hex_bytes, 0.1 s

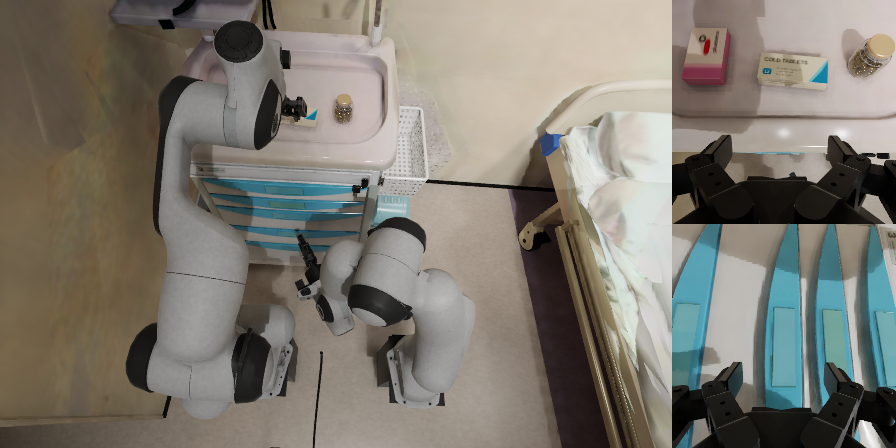R -96 1087 508, -45 -8 89, 0 -100 -9, 73. L -126 614 610, 2 89 45, 100 1 -5, 85. Camera 1250, 2 88 47, 100 -2 0

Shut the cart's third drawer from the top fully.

done
